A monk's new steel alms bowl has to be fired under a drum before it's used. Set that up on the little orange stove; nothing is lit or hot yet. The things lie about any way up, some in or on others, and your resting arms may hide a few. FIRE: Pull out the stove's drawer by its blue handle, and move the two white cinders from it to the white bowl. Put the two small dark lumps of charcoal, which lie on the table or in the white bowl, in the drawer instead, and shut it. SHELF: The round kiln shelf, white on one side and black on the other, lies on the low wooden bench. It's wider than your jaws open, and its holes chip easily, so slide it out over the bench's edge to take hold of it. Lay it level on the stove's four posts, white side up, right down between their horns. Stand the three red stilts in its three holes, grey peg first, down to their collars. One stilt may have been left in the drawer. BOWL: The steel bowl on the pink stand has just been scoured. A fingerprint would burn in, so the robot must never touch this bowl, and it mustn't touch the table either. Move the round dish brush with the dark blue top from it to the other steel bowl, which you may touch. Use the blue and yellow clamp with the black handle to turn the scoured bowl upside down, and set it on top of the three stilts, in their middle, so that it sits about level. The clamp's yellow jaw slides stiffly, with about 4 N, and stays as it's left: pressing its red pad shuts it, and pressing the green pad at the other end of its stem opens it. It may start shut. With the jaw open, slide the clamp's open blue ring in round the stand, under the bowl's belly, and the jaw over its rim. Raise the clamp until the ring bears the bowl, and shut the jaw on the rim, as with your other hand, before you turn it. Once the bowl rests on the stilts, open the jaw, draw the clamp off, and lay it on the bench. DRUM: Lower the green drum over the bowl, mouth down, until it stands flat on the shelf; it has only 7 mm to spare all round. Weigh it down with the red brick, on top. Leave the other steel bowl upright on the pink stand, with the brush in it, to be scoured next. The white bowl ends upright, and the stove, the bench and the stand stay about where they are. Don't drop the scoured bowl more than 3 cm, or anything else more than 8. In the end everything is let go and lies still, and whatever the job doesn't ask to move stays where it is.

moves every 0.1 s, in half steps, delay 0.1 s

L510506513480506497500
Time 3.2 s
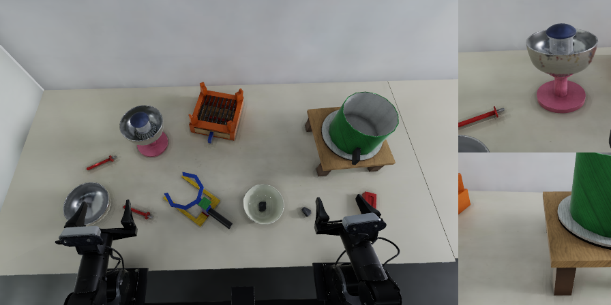C564 R570666301491527596600499509100 L420663298492519598599509507100

L523514525461512495500
L538520542444520495489
L550522553436524494489
L563530566431524495486
L571534572432524496491
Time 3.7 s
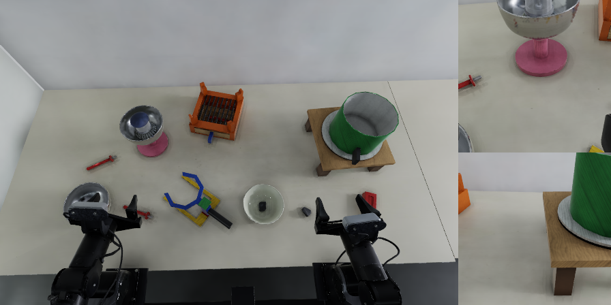C564 R570666301491527596600499509100 L426667304502550586599508493087

L579540584436520498484
L584544590440520502488
L592548596448516503483
L594548598454512505488
L597548597461508505483
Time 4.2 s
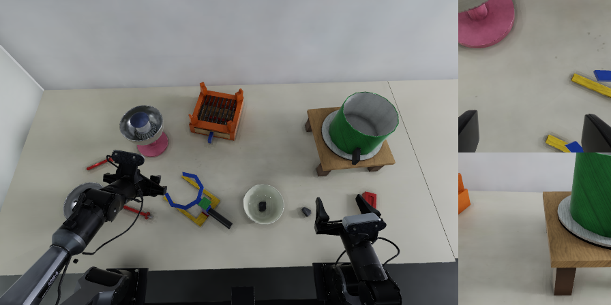C564 R570666301491527596600499509100 L442675322512583555597502476062

L594546598468504506488
L594546598476502505484
L594544598479500504489
L594544598485498503494
L594544598488496503500
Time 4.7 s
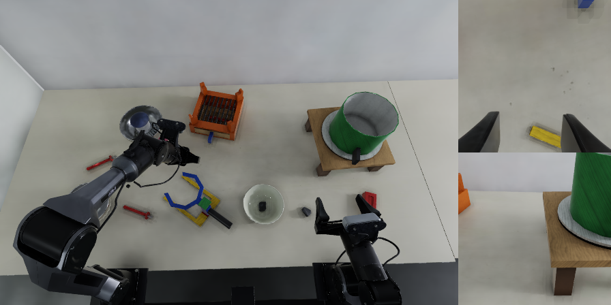C564 R570666301491527596600499509100 L463686346510593536596500473037

L590540592493496502500
L586538589494494501500
L566530568
L551524549498496499500
L529514525
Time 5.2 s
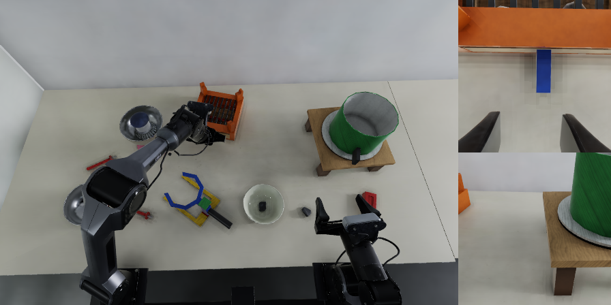C564 R570666301491527596600499509100 L478694363509594533597499476037

L515506509
L507500500
L505498496
L505498496
L504500498
